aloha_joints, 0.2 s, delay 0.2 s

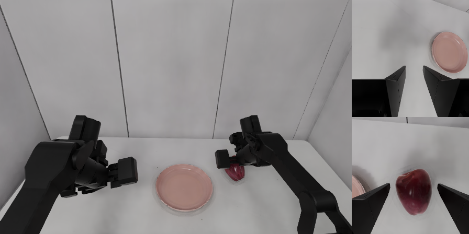R joints 6 119 114 -51 0 0, 526 -196 66, 55 6 -83, 10 -100 -1, 85. L joints -2 86 96 -69 8 -13, 354 211 156, 50 -16 -85, 8 -97 23, 30. Camera -27 49 617, 84 -2 -54, -1 -100 3
[-0.042, 1.504, 1.681, -1.208, 0.135, -0.226, 0.35, 0.104, 2.070, 1.984, -0.895, -0.002, 0.008, 0.99]

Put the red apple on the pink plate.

[-0.042, 1.504, 1.681, -1.208, 0.135, -0.226, 0.35, 0.104, 2.101, 1.931, -0.807, -0.004, 0.007, 1.00]
